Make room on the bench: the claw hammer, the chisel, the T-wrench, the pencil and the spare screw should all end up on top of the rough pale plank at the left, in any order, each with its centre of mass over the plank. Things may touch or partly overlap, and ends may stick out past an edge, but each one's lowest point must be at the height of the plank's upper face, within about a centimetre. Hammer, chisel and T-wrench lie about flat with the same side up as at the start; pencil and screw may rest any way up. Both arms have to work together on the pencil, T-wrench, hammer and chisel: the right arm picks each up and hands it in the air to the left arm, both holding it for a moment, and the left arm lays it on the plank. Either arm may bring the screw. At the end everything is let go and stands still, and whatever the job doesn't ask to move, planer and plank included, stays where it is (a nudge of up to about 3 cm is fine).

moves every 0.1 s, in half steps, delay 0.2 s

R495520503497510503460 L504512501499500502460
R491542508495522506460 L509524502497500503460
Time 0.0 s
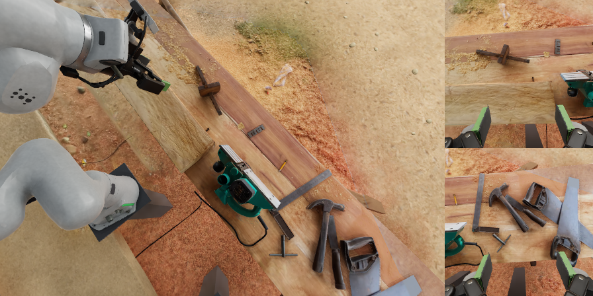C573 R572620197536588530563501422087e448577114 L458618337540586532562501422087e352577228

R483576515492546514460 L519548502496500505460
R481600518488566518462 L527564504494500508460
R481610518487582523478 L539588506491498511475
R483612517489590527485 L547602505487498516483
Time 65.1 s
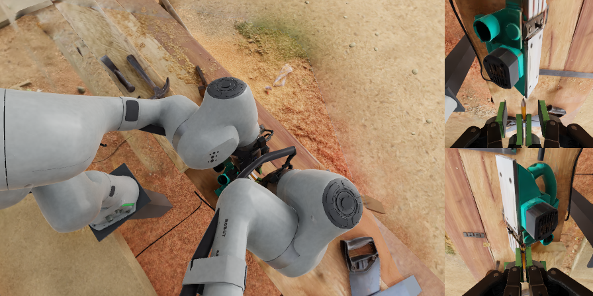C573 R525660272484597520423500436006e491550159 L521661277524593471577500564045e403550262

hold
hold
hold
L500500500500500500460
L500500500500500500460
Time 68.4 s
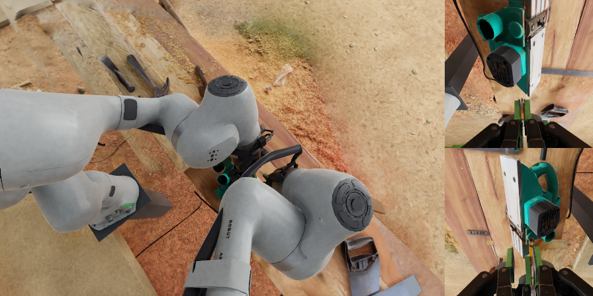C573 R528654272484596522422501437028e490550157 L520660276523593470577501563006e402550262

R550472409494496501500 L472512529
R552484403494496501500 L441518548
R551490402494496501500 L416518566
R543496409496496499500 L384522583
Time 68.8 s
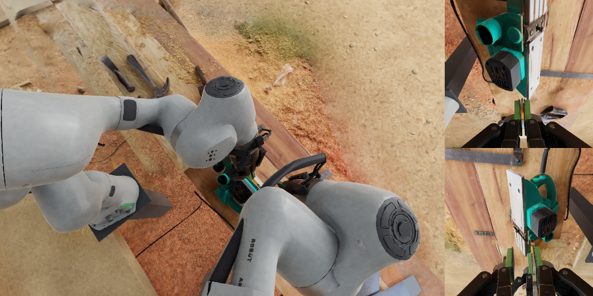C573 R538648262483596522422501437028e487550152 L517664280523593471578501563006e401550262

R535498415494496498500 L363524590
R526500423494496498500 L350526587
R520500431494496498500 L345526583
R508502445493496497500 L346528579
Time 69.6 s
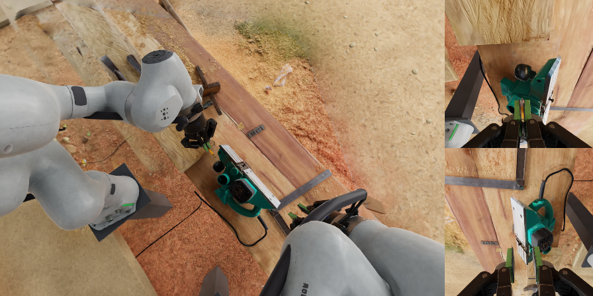C573 R547647251483596523422501438028e484551147 L479676308524593472577500564006e391551258

R491504472491494498500 L355544578
R492502478496496499500 L363548574
R494500485 L371554573
R496500492 L389562567
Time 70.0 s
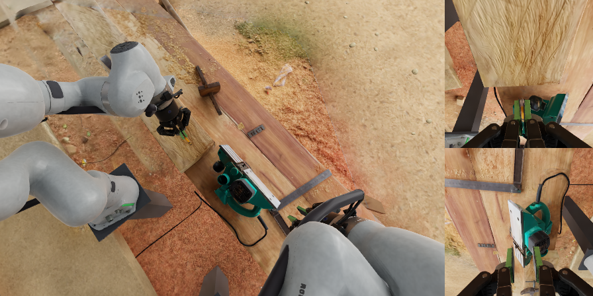C573 R547647248483597520423500436028e483551147 L455685322525593472577499564006e391550261

R495500496 L403568563497502503493
R496500502 L430572546
R497500503 L451572535
R499500504 L474562525
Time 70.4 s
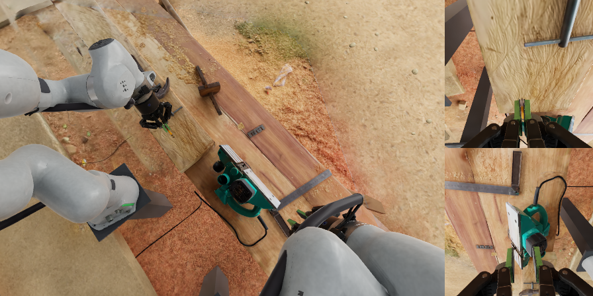C573 R546647247483597520423500436028e483551146 L442693329525593472577498564006e393550268

L489552520
L500534516
L506522512
L508510509
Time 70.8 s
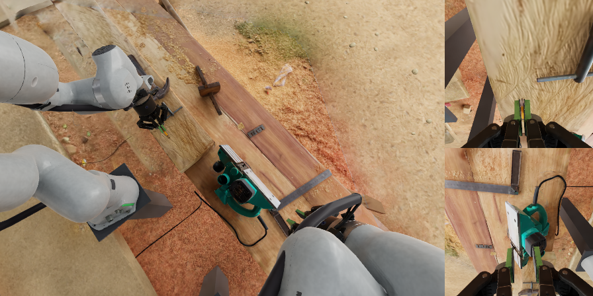C573 R546647247483597520424500435028e482551145 L437701331522593471578501563006e398550277

L511504509
L509500508
L509498508
L509498508
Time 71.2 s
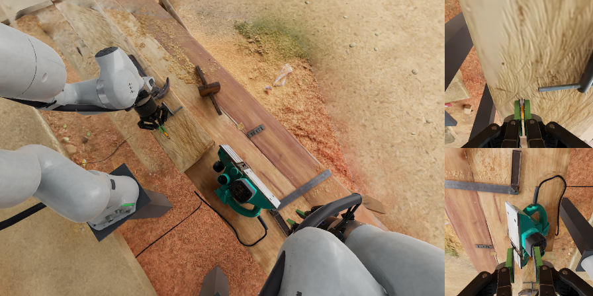C573 R546647247483597520424500435028e483551145 L437703331522593471578501563006e400550280

L509498508
L509500505
L506502502
L504502501
hold
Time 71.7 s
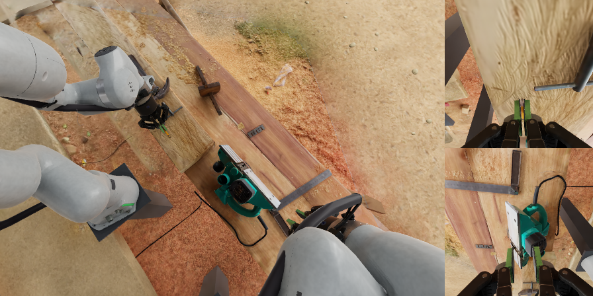C573 R546647247483597520424500435028e483551145 L438703332524593471577500564006e400550280

hold
hold
hold
hold
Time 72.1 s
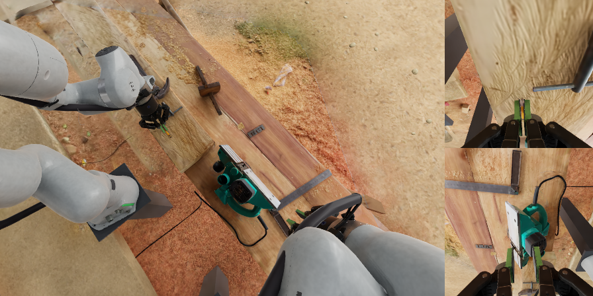C573 R546647247483597520424500435028e483551145 L438703332524593471577500564006e400551281

hold
L498498499500500500521
L498498499500500500521
L496480502500500500521
L493460505500500500510
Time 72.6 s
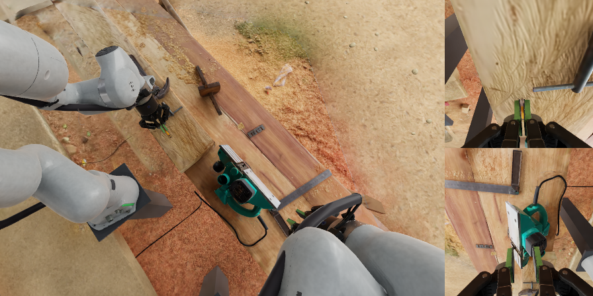C573 R546647247483597520424500435028e483551145 L438703332524593471577500564017e400551280

L490424510
L483390512
L477372512
L472366513
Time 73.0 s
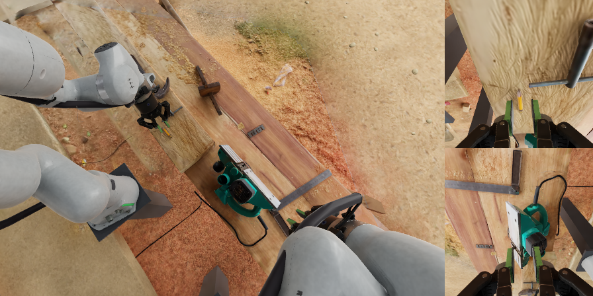C573 R546647247483597520424500435028e483551146 L439698334524592470578500562027e397550276

L468382508505496504500
L468402505503496505500
L470438499502496507500
L473466496501496508500
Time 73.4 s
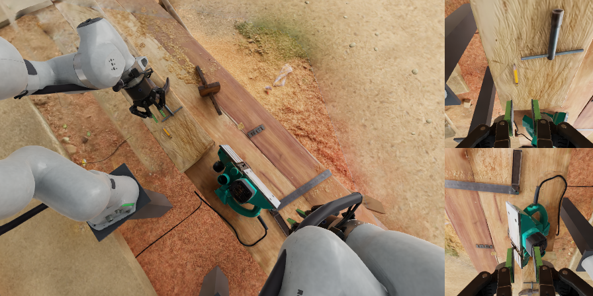C573 R546647248483597520424500435028e483551146 L438680337526592471578498562027e391550265

L473484496500496510500
L474492494500498510500
L474494494500498510500
L474494494500498510500
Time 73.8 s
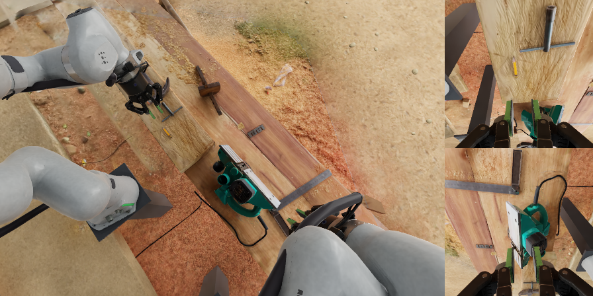C573 R546647248483597520424500435028e483551146 L438677337527592471578497563027e389551261

L480492496499498507500
L487492497
L494492498
L498496499
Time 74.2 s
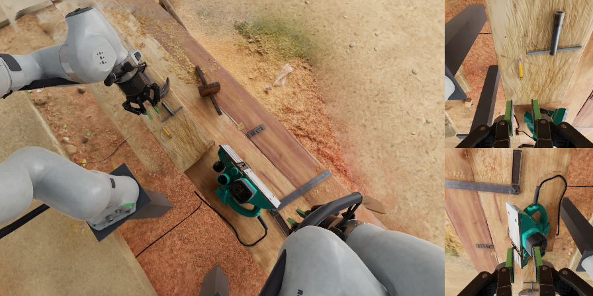C573 R546647248483597520424500435028e483551146 L435676336524593471577500563027e388551260

hold
hold
L501504498
hold
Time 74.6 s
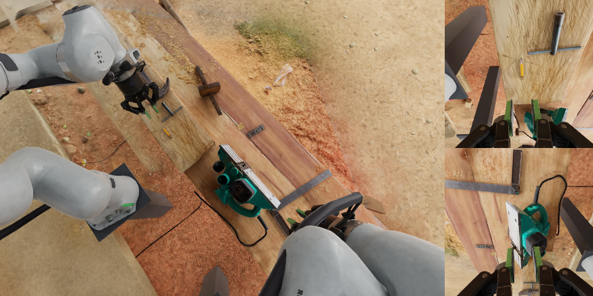C573 R546647248483597520424500435028e483551146 L435675336523593471577500563027e388551259

hold
hold
hold
hold
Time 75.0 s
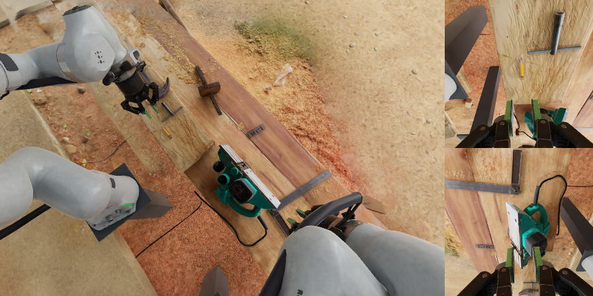C573 R546647248483597520424500436028e483551146 L435675336523593471577500563027e388551259

hold
hold
hold
hold
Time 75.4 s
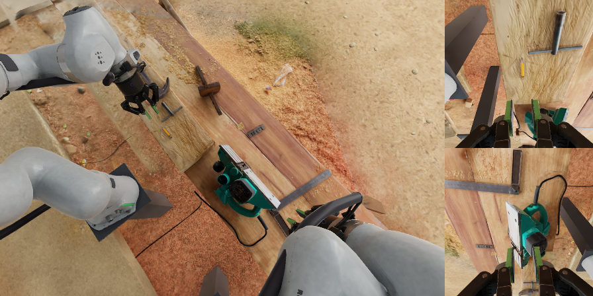C573 R546647248483597520423500436028e483551146 L435676336523593471577500563027e388551259

hold
hold
hold
hold
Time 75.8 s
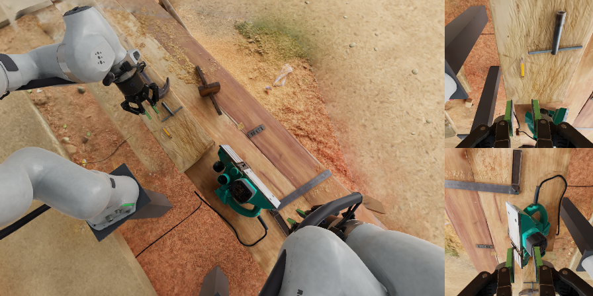C573 R546647248483597520423500436028e483551146 L435676336523593471577500563027e388551259

done
